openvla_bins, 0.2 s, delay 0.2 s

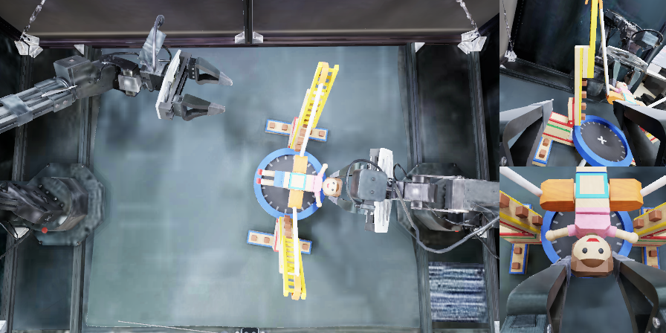R 170 42 660, -69 -2 72, 12 -99 9, 35. L -52 -139 638, 98 17 -2, -16 86 -49, 61. Camera 853, -1 -11 -99

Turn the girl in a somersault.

125 127 121 125 154 126 133 128 128 128 128 128 128 252
